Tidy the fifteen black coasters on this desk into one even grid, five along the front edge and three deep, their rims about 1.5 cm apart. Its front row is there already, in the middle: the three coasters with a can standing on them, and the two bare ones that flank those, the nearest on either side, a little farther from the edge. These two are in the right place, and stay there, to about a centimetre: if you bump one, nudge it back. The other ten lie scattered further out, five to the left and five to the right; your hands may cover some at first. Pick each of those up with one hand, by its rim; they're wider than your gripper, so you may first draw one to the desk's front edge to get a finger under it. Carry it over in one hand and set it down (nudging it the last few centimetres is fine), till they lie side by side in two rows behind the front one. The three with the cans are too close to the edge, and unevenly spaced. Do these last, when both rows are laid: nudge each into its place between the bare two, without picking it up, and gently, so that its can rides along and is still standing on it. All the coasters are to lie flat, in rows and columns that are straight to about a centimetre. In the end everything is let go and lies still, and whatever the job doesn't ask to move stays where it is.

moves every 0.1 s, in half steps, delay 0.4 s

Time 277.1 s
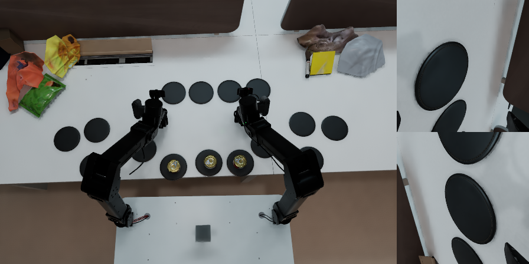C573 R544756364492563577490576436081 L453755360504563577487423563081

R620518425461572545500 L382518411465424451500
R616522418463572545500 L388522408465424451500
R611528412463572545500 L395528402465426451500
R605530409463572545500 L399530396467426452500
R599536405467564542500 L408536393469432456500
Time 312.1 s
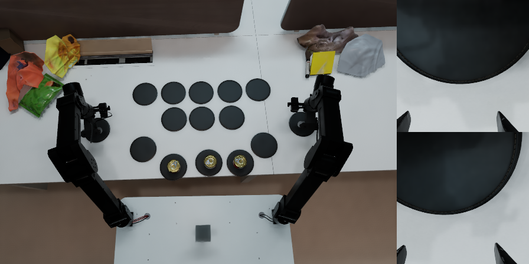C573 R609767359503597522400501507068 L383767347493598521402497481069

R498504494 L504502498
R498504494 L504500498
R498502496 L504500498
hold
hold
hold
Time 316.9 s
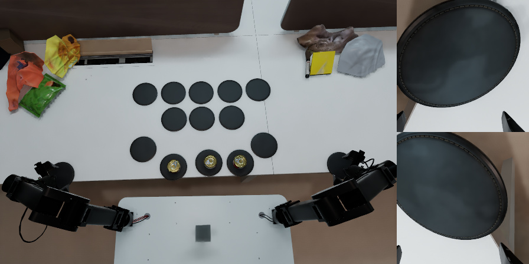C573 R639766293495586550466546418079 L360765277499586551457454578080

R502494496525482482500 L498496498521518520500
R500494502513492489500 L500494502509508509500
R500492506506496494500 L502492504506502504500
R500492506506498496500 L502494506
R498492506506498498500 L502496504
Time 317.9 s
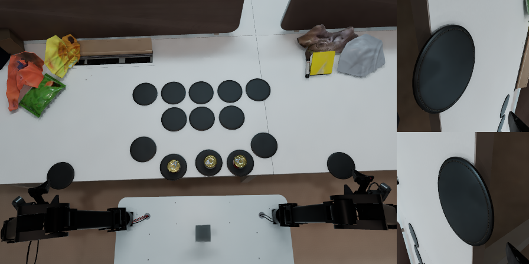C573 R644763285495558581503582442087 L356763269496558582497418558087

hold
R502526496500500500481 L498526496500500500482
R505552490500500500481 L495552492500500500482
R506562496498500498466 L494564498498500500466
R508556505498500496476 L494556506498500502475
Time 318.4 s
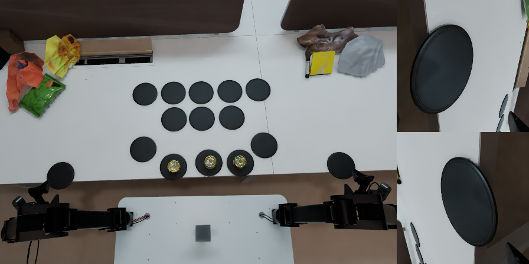C573 R644763285495557582504582443087 L356762269496557582497418557087

R507536521498500498466 L493538520498500502466
R502522530498502500477 L494524530498500498478
R502510524498502500471 L496512526500500498472
R503504512498502500482 L497506514500498498482
R504500502498502500483 L500504504500498498483
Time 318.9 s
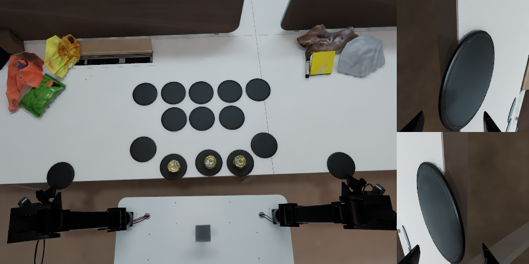C573 R645774286494557582504582443037 L355773270495557582498418557037

R502506496494502500486 L500506500496498498489
R503512492492502499488 L500508498494500498490
R501514492490502499488 L500510496494500498490
R501514492490502499488 L500510496494500498490
R500502494490502499490 L500498498494500498490
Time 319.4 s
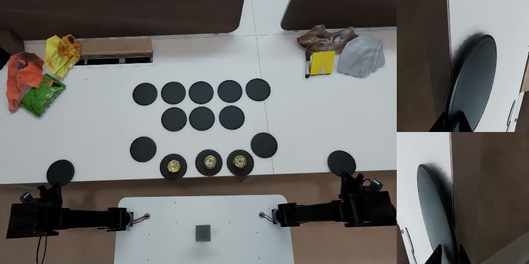C573 R645773290494554584503584446013 L355773273495555583498417555011

R500490496490500499490 L500486500494500500490
R500462504492500499490 L501456508
R497438512 L501434514
R492416527 L504414530
R487410537500502504493 L509408541500498496494
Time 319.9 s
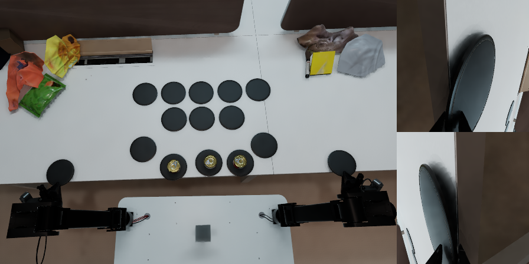C573 R645772291495556583504583444012 L354772274495556582498417556011

R478420549500502506500 L514418551
R474428556506502506500 L518432555502498494500
R481452541508502505500 L511458537504498496500
R495474518508502503500 L501478516
R502488506506500502497 L498492504
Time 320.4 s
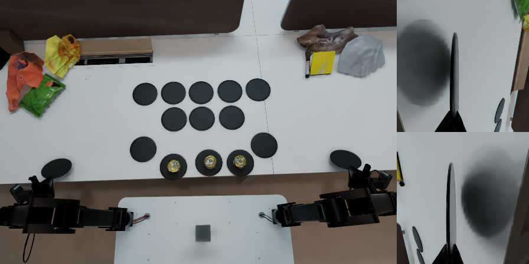C573 R644756297496560580505580440004 L355755281495559581499419559004

R500488506506498502497 L498492504
R498488506508498503497 L500492502
R498488506508498501497 L500492502
R498488506508498501497 L500492504
R498490506506498500497 L500494504
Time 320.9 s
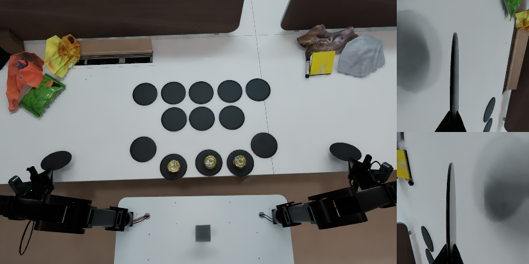C573 R642751301496560580503580440004 L357751285495559581497419559004

R500494504 L500494502
R500496502 L500496502
hold
hold
hold
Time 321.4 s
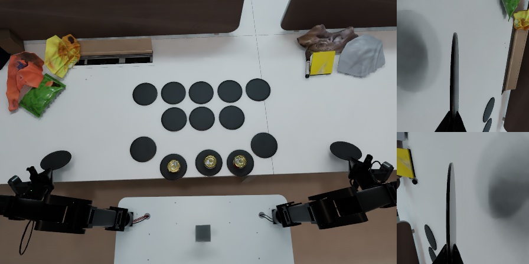C573 R641750302495558581503581442004 L357750286495558581498418558004

hold
R489498511 L511498515
R478496524 L522496528500502500497
R446494554 L550494562500504498497
R425496573498500502497 L572496583498504498497
R410494586 L589496599
R408498585 L591498599498500500497
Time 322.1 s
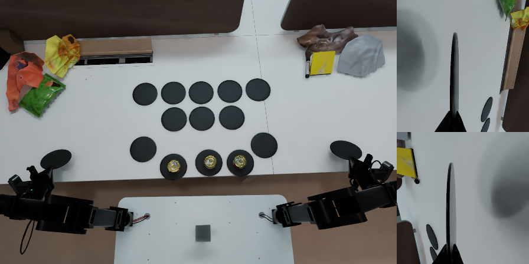C573 R639749304495557582504582443004 L359749288496557582499418557004

R404500581498508502497 L597500595
R402502577500508502497 L600502591498498500497
R398504573500508500497 L604504584
R397506571500510500497 L604506580500496500497
R395510563500510500497 L609508572
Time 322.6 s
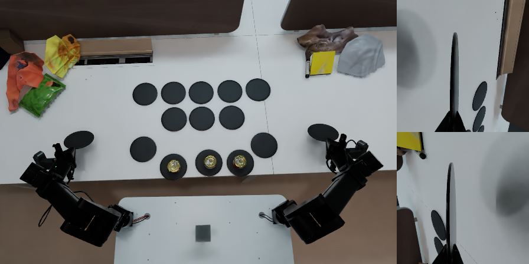C573 R615748323490557581507582443004 L383747311503557582502418557004

R393512558502510500497 L611510570502494502498
R394522550502510500497 L612520560502494502497
R396526545502512498497 L608526554502494502497
R421534534502512498497 L585534540502492502498
R442536526504512498497 L564536533504490502497
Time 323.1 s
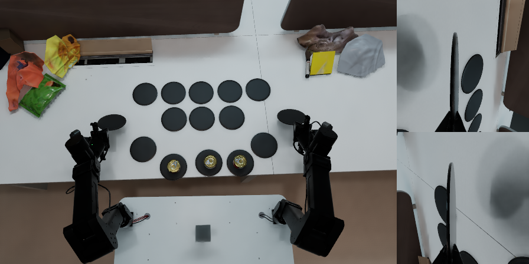C573 R585750338487558580508581442004 L414749329509558581505418558004

R475530516504512498497 L529530520504488502497
R491522511504510498497 L509524513504490502497
R505512508506510498497 L493512510504490504497
R510508505504510498497 L492510505504494504497
R510504503502508498516 L490504503502494504517
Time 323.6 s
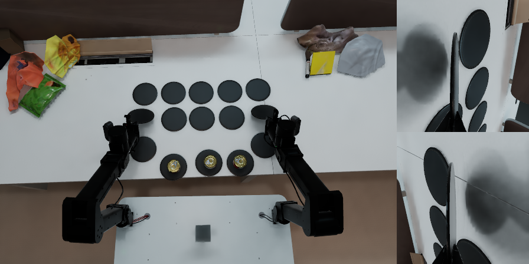C573 R564759344487559579508580441004 L436758337511559580506419559004

R510502503502508498516 L490502503502494504517
R510502503502506496512 L490504503502494504512
R510500503502506496500 L490502503502494504500
R510500501502506496500 L490502501502494504500
R508500501 L494502502
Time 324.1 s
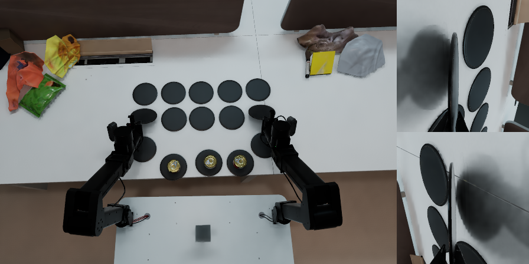C573 R564761345488558581507581442017 L436760338509558581505418558018

R504500500 L496502500
R502500502500502500522 L498502500500498500521
R502504500500502500522 L498504500500500500521
R502506500500502500533 L500508500500500500533
R500506500500500500523 L500510500500500500523
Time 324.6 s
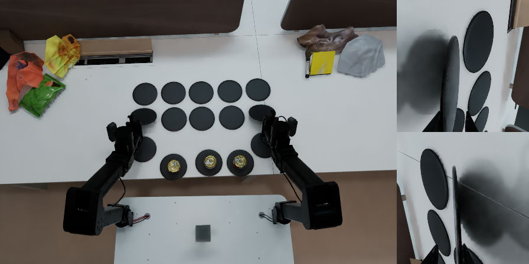C573 R565761346491557581507582443018 L435760338506557582505418557019

R500508500500500500533 L500510500500500500533
R500508498500500500523 L500510500500500500523
R501508492500500502517 L498508494500500500517
R501506490500500500507 L499506488500500500507
R501502482 L497504482
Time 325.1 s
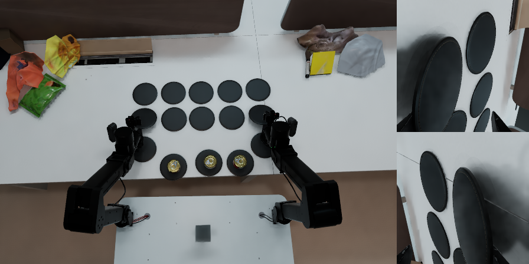C573 R565762346491557581506582443070 L435762338506557582505418557071

R502498478 L498498478
R502494474 L498492474
R502490472 L498488472
R504484472 L498484472
R504484472 L498480472
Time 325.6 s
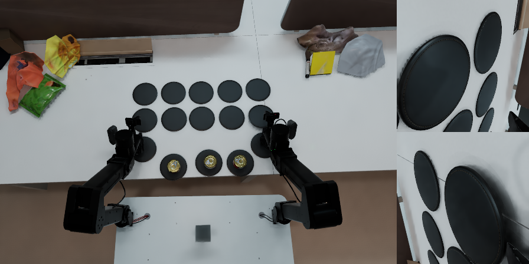C573 R566764342491558581506582443087 L435763334506558582505418557087

R503492482 L499488482
R501502490 L499502488
R500506494 L500508494
R500504496 L500504496
L500502496
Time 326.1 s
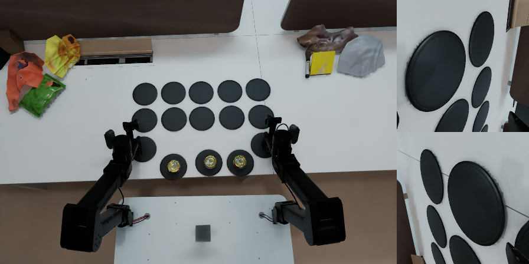C573 R566759337491556582506583444087 L434758330506556583505417556087

hold
hold
hold
hold
hold
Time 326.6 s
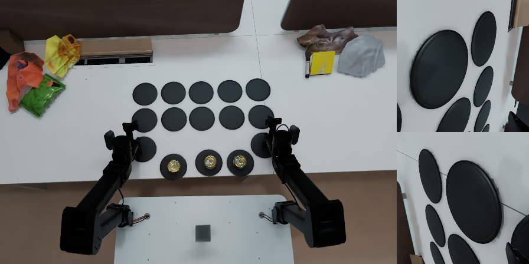C573 R566760337491557582507582443087 L434759329506557582505418557087

R496490498496492496500 L506490496496508504500
R494478494493484491500 L513482493491516509500
R478458478484462479500 L534468476481536519500
R465450461474446468500 L553464458472552528500
R450458438467432461500 L569474439463564535500
R444476420461428459500 L572490427459568539500
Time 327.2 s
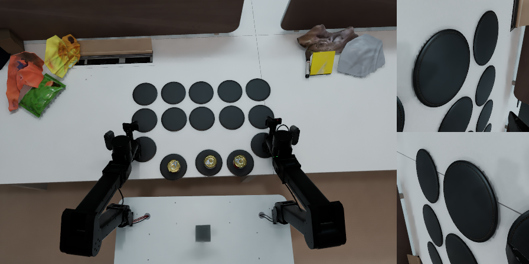C573 R566758336490559580510581442087 L435757328507559580508419559087

R443492408459426457500 L570504417459570539500
R445500406461426457500 L568510415459568539500
R451512402461426457500 L565518410459568539500
R459518401463426457500 L557520412461568541500
R467524401465428455500 L547524411461566541500
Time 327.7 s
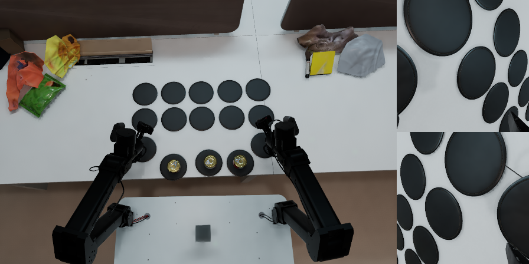C573 R556747324476580556558558442087 L450749317522580556555442561087

R471530404465428455500 L545526411461566541500
R477538406467436459500 L539532409465560538500
R480544410470442466500 L535536410469554534500
R487546427480460476500 L526536424478538524500
R492548441485474483500 L521534437485524515500
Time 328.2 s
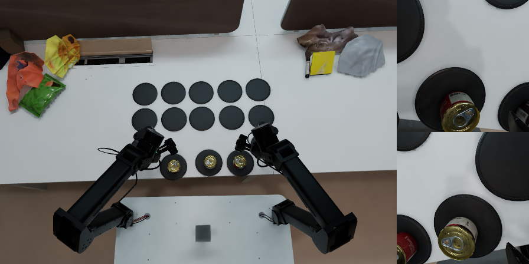C573 R545751302484597517596519478087 L465753297515597518593480531087

R498536466493488489500 L509528459491510509500
R497526484498496496500 L504522474496504506500
R500514494 L501512490
R500506496 L498506496
L496502500
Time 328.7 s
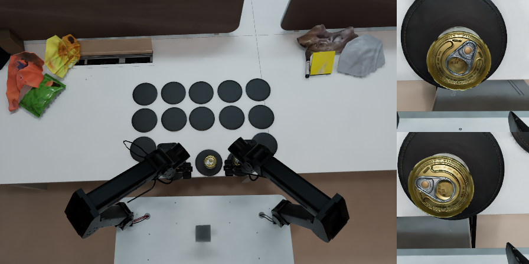C573 R541761286500600500600500507087 L472761281501600500600499504087

L496502498
L494504498
L496502498
L496502498
hold
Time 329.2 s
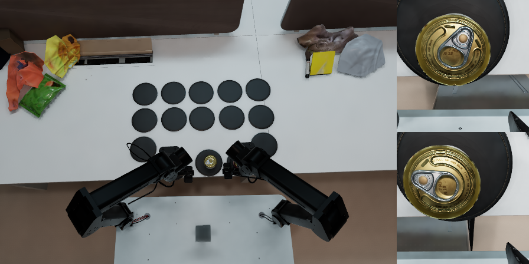C573 R541763286500600500600500507087 L472762280501600500600499503087

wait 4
R502524500 L498524502
R502548500498498500500 L498548502
R500552502 L502552504
R496542506 L508540507
R494530506 L508528507
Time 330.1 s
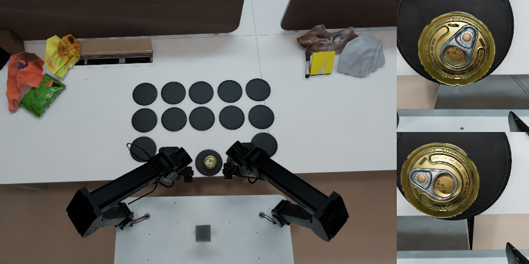C573 R541764285500600500600500507087 L471763279499600499600501504087

R494524504 L506524506
R494518504 L506514504
R496514504 L506508504
R496508506 L504502506
R495504510 L503502510
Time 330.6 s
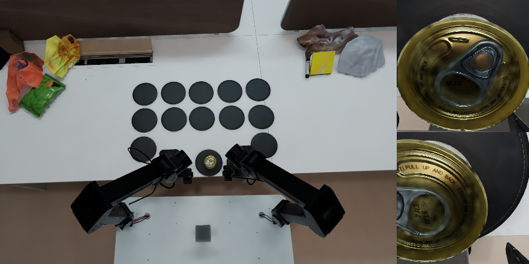C573 R542773285501600499600499507087 L471773279499600499600501505087

R494504522 L502504522
R492504531 L504504532
R489504539 L505502540
R489504541 L501502544
R485504547508498503500 L498502554510500501500
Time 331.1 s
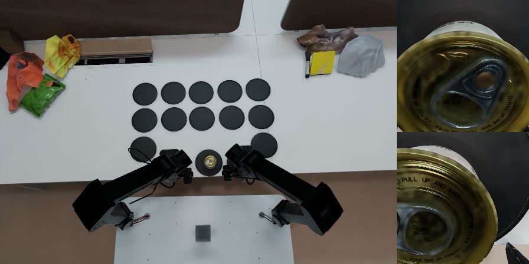C573 R541774286500600498600500507087 L471774281499600498600501505087

R484504551508500501500 L499500564514500501500
R482504557510500503500 L499500570516502501500
R484504555510500501500 L499502568514502501500
R484504555510500501500 L499502568514502499500
R484504555510500501500 L501500568514502499500
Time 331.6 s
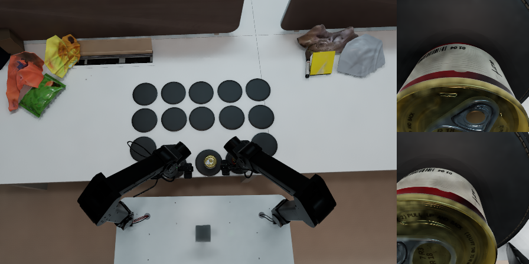C573 R539775292501600495600500508088 L471774286500600493600500505088

R486504553510500501500 L501500564512502501500
R486504553508500501500 L501500564512502501500
R489504547510500501500 L500500550510502501500
R491504539508500501500 L501500542510502501500
R496502526508500501500 L500500534510500501500
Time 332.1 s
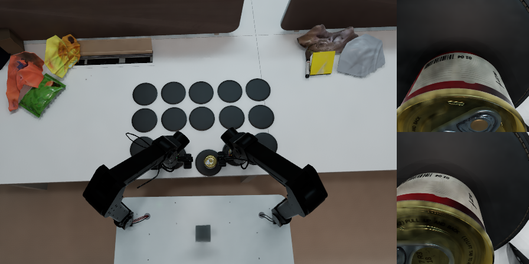C573 R536775300501600495600500507088 L470774296500600495600500505088

R498500522508500501500 L500498528510500499500
R499494518508500501500 L500490522510500499500
R499486518508500501500 L501484520510500501500
R499468512506500500500 L501466514508500501500
R500452504 L502448506506500498500
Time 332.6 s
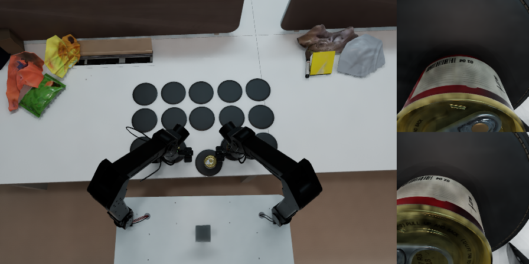C573 R535775304500600496600500507088 L470774300500600495600500504088

R501440492 L503438492
R501438482 L501436480
R501460486 L503458484
R503484492 L502482494
L502496500
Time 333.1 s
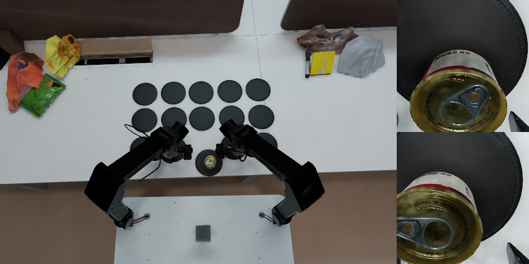C573 R535767306500600499600500507088 L470767302500600499600500504088

L504496500
L504496500
L504496502
L504498502
hold
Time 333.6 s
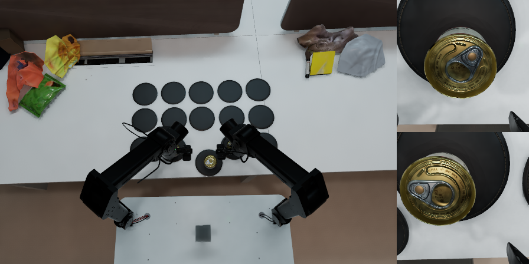C573 R535762304501600499600500507088 L470762300500600499600500504088

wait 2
R492496497 L488484503502498500500
R486492493500498500500 L476470504504496500500
R471484484500494502500 L433446509508488503500
R458482477500492502500 L397434513512482505500
R446482470500492502500 L363434508514480507500
R444488466500494500500 L352442499514480507500
R445494462498494500500 L347456485511480509500
